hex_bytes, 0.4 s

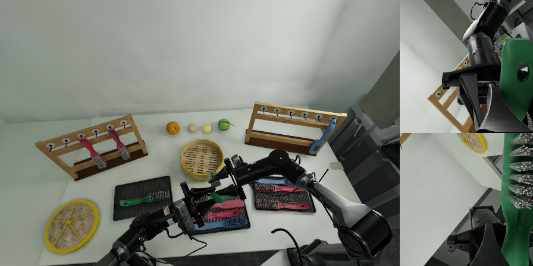R 37 629 268, -92 33 -23, 39 65 -65, 41. L 29 597 229, 92 -14 37, 37 66 -66, 28. Camera 926, -2 79 62, 100 2 0

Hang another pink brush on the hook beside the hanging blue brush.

7FC80A6B28E38B08159447E680B7C1800800800E21
